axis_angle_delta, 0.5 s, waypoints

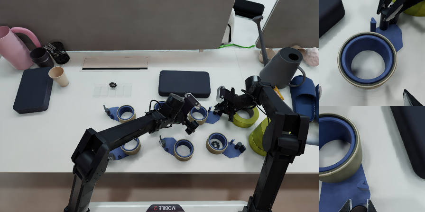R 454 -251 51, 16 69 -71, 97 -25 -2, 19. L 403 -115 81, 41 -60 -69, -82 -57 0, 88. Camera -8 -1 849, 51 2 -86, 0 -100 -2

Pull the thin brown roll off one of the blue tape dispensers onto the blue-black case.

right position: 0.0 -0.2 -0.4; rotation: -0.98 0.20 -0.04 1.4; gripper: 0.8
left position: 3.1 -4.6 -4.2; rotation: -0.30 -0.29 0.91 0.9
